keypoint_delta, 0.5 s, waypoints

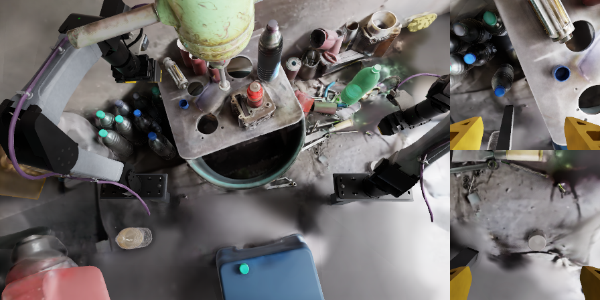R 494 893 344, -16 98 7, 93 12 36, 78. L -294 644 418, 6 99 16, 100 -5 -4, 58. Camera 812, -9 95 29, 100 9 0

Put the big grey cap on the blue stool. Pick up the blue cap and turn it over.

R516687425539511464512494500 L576597514483507464495500460
